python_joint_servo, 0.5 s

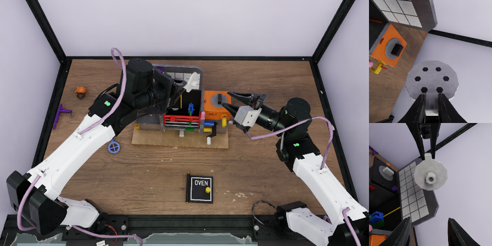R joints 13 59 39 21 -44 -57, 291 -107 326, 54 84 0, 45 -29 84, 33. L joints -36 79 80 -25 12 -94, 325 27 346, 60 -69 -40, 37 -20 91, 12. Camera -178 25 979, 51 -1 -86, 0 -100 1
right.servo_j([0.225, 1.032, 0.686, 0.360, -0.760, -0.989])
right.gripper.move(0.033)
left.servo_j([-0.632, 1.378, 1.393, -0.438, 0.213, -1.634])
left.gripper.move(0.012)

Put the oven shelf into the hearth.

right.servo_j([-0.113, 0.731, 0.677, -0.304, -0.902, -0.646])
left.servo_j([-0.628, 1.374, 1.392, -0.432, 0.227, -1.636])
left.gripper.move(0.000)
